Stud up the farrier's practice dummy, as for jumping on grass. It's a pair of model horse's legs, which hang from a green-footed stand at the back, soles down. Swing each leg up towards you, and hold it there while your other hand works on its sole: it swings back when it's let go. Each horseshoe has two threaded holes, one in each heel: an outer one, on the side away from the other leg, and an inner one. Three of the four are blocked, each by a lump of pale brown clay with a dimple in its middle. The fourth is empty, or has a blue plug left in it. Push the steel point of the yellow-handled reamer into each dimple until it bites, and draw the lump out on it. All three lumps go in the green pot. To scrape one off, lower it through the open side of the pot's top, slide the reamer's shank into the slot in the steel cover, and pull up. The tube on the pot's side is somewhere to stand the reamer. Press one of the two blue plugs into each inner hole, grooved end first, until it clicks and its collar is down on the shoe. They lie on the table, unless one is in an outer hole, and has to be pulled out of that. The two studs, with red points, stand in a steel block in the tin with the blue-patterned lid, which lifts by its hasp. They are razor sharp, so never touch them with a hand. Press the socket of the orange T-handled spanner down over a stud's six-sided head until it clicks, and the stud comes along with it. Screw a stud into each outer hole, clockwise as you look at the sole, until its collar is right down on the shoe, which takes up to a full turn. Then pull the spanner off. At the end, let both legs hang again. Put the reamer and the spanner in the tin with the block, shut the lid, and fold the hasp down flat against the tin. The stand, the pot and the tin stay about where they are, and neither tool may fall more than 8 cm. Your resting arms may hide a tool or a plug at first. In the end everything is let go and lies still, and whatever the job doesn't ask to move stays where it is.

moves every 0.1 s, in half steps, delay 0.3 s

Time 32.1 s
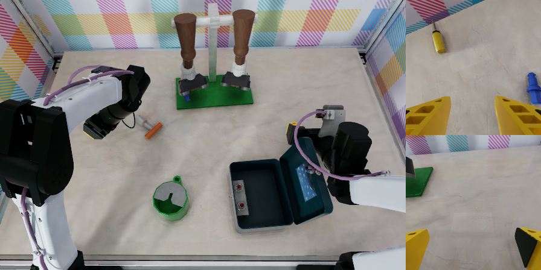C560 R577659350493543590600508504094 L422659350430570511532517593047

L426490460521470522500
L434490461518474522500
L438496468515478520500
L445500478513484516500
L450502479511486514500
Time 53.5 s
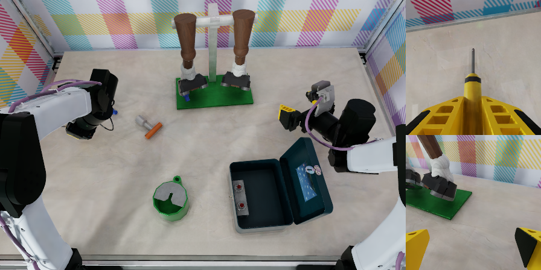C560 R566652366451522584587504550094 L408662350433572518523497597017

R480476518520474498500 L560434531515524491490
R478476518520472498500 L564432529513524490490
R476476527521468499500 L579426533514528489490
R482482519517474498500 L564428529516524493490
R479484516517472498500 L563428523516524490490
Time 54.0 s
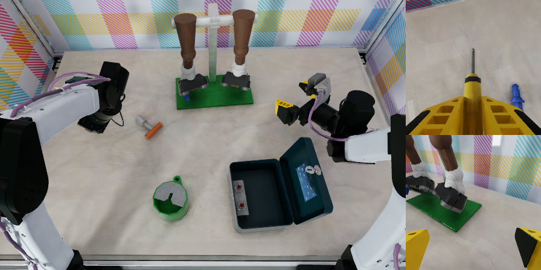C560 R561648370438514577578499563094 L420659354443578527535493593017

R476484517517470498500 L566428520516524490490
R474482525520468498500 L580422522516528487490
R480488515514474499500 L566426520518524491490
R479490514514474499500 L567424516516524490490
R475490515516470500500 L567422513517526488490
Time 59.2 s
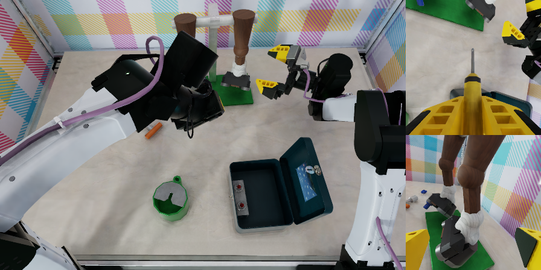C560 R544639386409496542541477588094 L507617332541581542585449514017

L507498511
L507498511
L507498511
L507498511
L507500511
L507500511
L507500511
L507500511
L507502511
L507502511
L505504509
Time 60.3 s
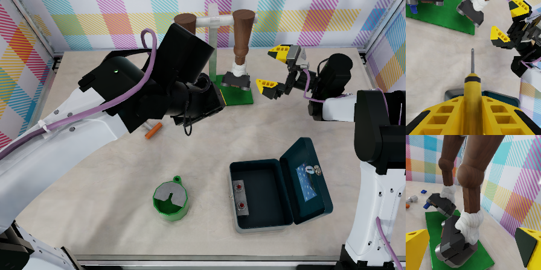C560 R544639386409496542541478588094 L508613332544577545583446511017

L505504509
L505506509
L505506509
R475492508 L505506509
R450484516500498500500 L504506508
R431480524 L504506508
R430482525500496500500 L504506508
R454496522 L502508507
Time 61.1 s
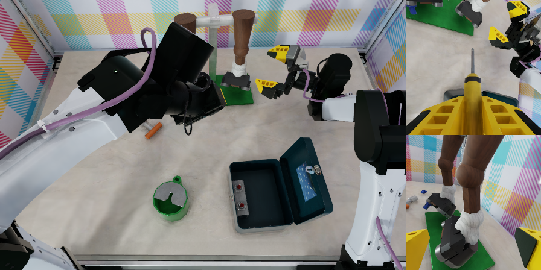C560 R542639386409497542541478588094 L508612332545577546583445511017

R470510524 L502508507
R477516522 L502508507
R477514522 L502508507
R481510513 L502508507
R481508510 L502508507
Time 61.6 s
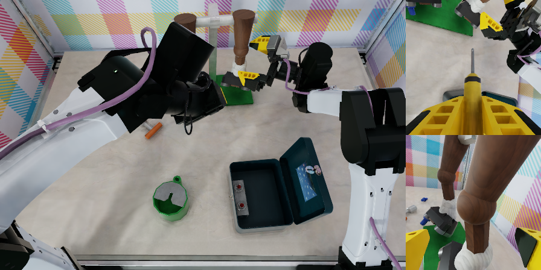C560 R530634390408496539538478590094 L508612332545577546583445511017

R486506511 L502508507
R486506514 L502508507
R483506515 L502508507
R483508512 L502508504
R481510510 L502508504
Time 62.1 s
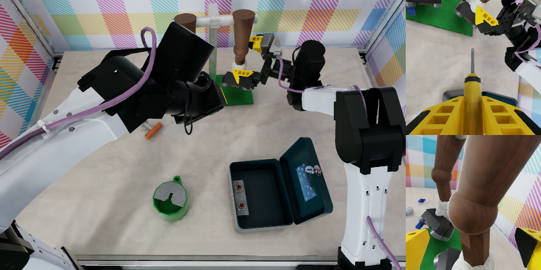C560 R526635392408497539539480590094 L508612333545576546583445510017

R488510508 L501510506
R494508508 L501510506
R499508504504502498460 L501510506
R501506506505502497460 L501510506
R501506506505500497460 L499510504
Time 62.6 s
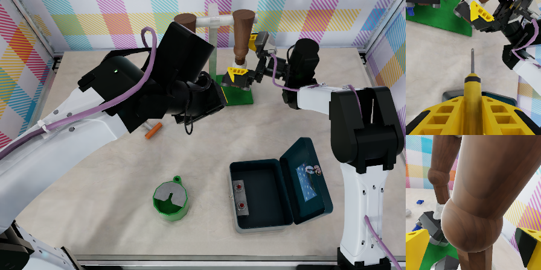C560 R523635393408497539539481590094 L508611333546576546583444510017

R500506503505500497460 L499510504
R500504503506500499460 L499510504
R499504502506500499471 L500510503
R500504503506500499472 L500510503
R500504503506500499472 L499510504
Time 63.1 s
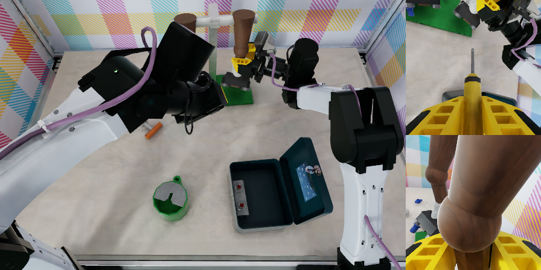C560 R523635394409497540540480589029 L508611333545576546583444510017

R500504503 L499510504
R500504503 L500510503
R500504503 L500510503
R500504503 L500510503
R500504503 L500510503
R500504503 L500510503
R499504502 L500510503
R499504502 L500506503
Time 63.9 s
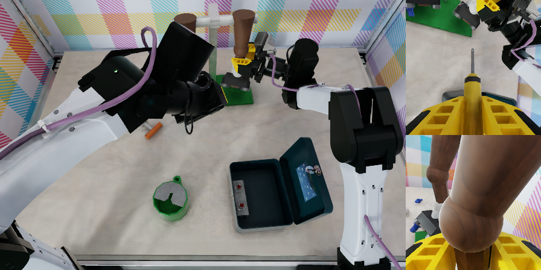C560 R523635393408497540540479589029 L508611333545576547583445510017

R499504502
R499504502
R499504502
R500506497487500503490
R498508493474500507490
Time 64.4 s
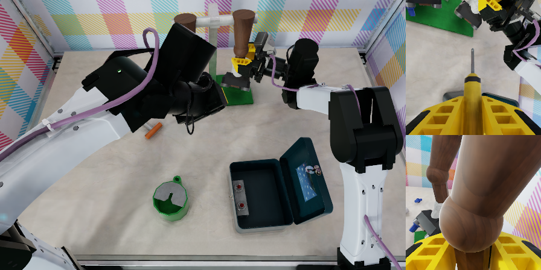C560 R523635394408497540540478589029 L509613333544577546583445511017

R496512489461500510490
R496512486449500512490
R495514483440502513490
R495516481433502512490
R495514478430502513490
R495514478427502513490
R495514475426504512490
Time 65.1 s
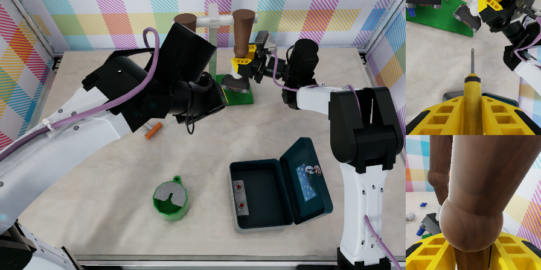C560 R523635393408497539539490591029 L509612333544577547583445511017

R495514475426504512490
R495514475423504512490
R496514473423504512490
R494514472423504512490
R494514472421504511490
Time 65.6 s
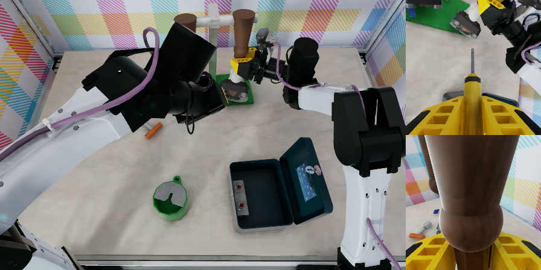C560 R522635391408501539538517591029 L509612333544577547583445511017

R494514472421504511490
R496514471419504511490
R496512471419504511490
R496512471416506511490
R496512471416506511490
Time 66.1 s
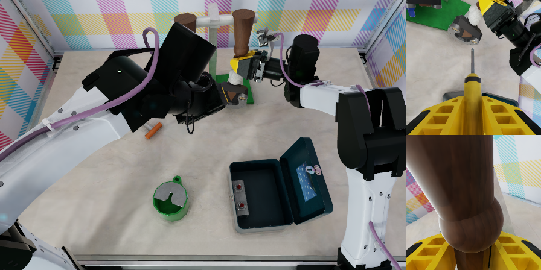C560 R522635388407506537536542583029 L509612333544577547583445511017

R496512471414506510490
R497512469414504510490
R497512469413504509490
R497512469411504510490
R498512467409504511490
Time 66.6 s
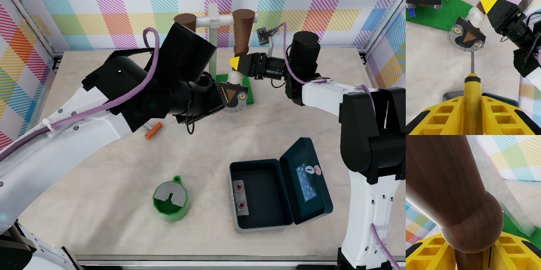C560 R521634386407509535532565569029 L509612333544577547583445511017

R498512467409504511490
R499512466407504509490
R500514469420504507490
R500518472432504504490
R502520473443504503490
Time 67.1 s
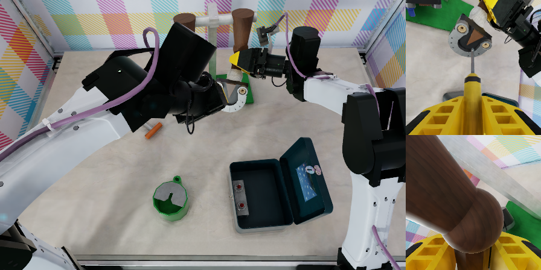C560 R520632385406512532527583549029 L509612333544577547583445511017

R500520474448504501490
R502522476450504501490
R502522476450504501490
R502522476452504499490
R502522476452504499490
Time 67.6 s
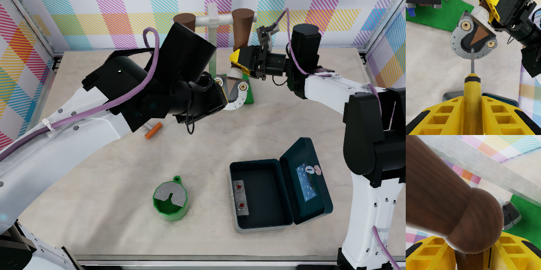C560 R520631384406513530525588540029 L509612333544577547583445511017

R502522476453504500490
R502522476453504500490
R502522476453504500490
R502522476453504500490
R502522476453504500490
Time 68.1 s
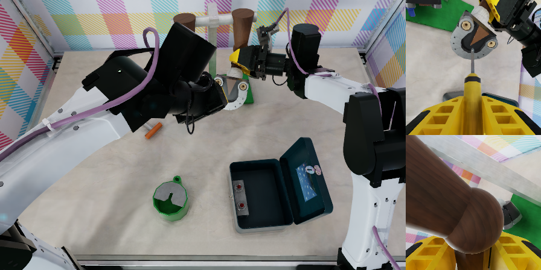C560 R520631384405513530525589539029 L509612333544577547583445511017

R502522476453504500490
R502522476453504500490
R502522476453504500490
R501516483464502499490
R500512487477502499490
R499506494487502500490
R500500500500500500490
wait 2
R501502498494500501490
R500502497492500501490
R500500497492500501490
R500500497490500502490
R500500497490500502490
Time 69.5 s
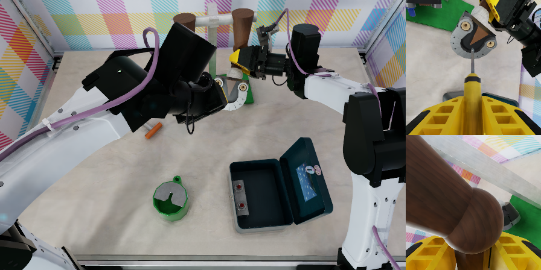C560 R520632385406513530526587542029 L509613333544577546583445511017

R500500497490500502490
R500500497490500502490
R500500497490500502490 L490508515494504501490
R500500497490500502490 L483514527490506502490
R500500497490500502490 L483516530487508503490
R500500497490502502490 L488522527489508501490
R500500497490502502490 L500520516492510501490
R500500497490500502490 L508516509494510498490
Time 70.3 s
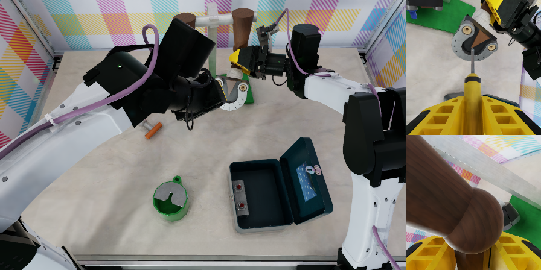C560 R520632385406513530526587542029 L507613336543578546584446512017

R500500497490500502490 L510512510497508497490
R500500497490500502490 L508510512498508496490
R500500497490500502490 L507508516498506496490
R500500497490500502490 L510506519499506494490
R500500497490500502490 L510504519499506494490
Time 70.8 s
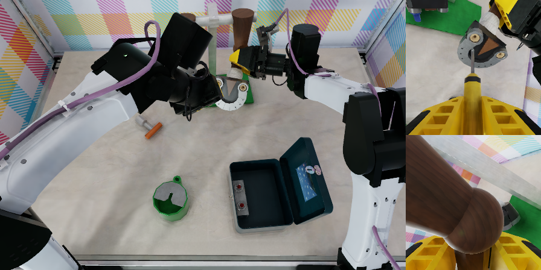C560 R520632385406513530526587542029 L507617340542580542585449513017

R500500497490502502490 L509502515499506494490
R500500497490502502490 L508496512502506494490
R500500497490500502490 L506494508502506494490
R500500497490500502490 L506494505502506494490
R500500497490500502490 L506494505501506493490
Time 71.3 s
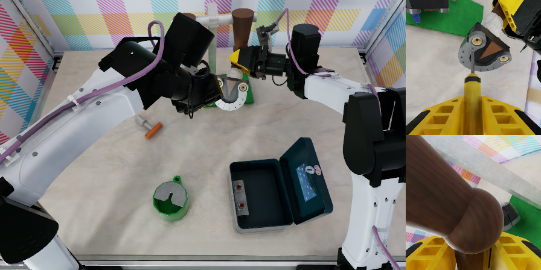C560 R520632385406513530526587542029 L507619342541581541585450514017

R500500497490500502490 L506494505501506493490
R500500497490500502490 L506494505501506493490
R500500497490500502490 L505494507502506494490
R500500497489502501490 L505494507502506494490
R500500497489502501490 L505494507502504494490
R500500497490500502490 L508494506502504494490
R500500497490500502490 L508494506502504494490
R500500497489500501490 L508494506502504494490
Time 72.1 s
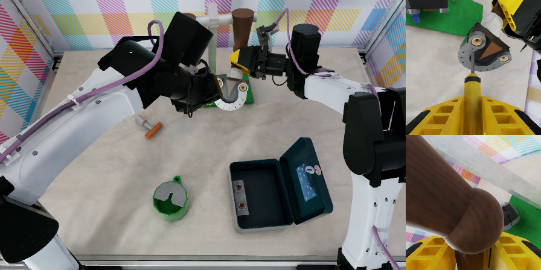C560 R520632385406513530526587542029 L507619342542581541585449513017

R500500497489500501490 L506494505502504494490
R500500497489500501490 L506494505502502494490
R500500497489500501490 L506494505502502494490
R500500497489500501490 L506494505502502494490
R500500497489500501490 L506496505
R500500497489502501490 L506496505
R501500498490502502490 L505496504
R500500497490502502490 L502498504
R500500497490500502490
R500500497490500502490
R500500497490500502490
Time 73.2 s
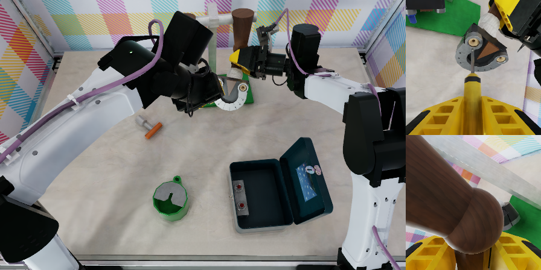C560 R520632385406513530526587542029 L508618343543580541585448512017

R500500497490502502490
R501500498490502502490
R501500498490502502490
R500500497490500502490
R500500497490500502490
R500500497490502502490 L499508504
R501500498490502502490 L498510512503500500490
R501500498490502502490 L499516517
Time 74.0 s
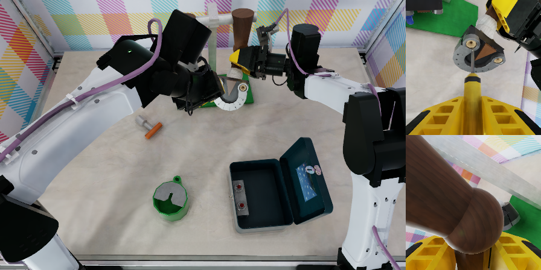C560 R520632385406513530526587542029 L508618343545579541584446511017

R500500497490500502490 L501520521
R500500497490500502490 L502522520500500503490
R500500497490502502490 L505526519
R501500498490502502490 L503522518
R500500497490502502490 L504526524500498503490
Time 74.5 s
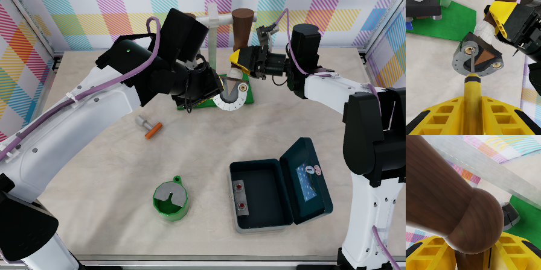C560 R520632385406513530526587542029 L508618346546578543583445510017

R500500497490500502490 L506528528
R500500497489502501490 L506530531502496504490
R500500497489502501490 L506530531502496504490
R500500497487502503490 L506528531502496504490
R500500497487502503490 L507528529
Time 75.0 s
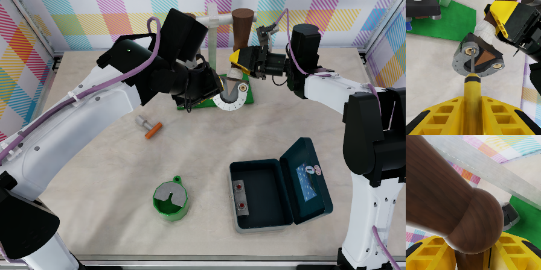C560 R520632385406513530526587543029 L508618346546578542583445510017

R500500497487502503490 L507526529
R500500497487502503490 L507526529
R500500497487502503490 L507526529
R500500497487502503490 L507526529
R500500497487502503490 L507526529
R500500497487502503490 L505518517
R500500497487502503490 L503512503500498503490
R500500497487502503490 L500504490
R500500497487500503490 L498498477499500502490
R500500497487502503490 L494502472
R500500497487502503490 L488506470502496501490
R500500497490502502490 L492504481
R500500497490502502490 L495498491
R500500497492502501490 L499500502
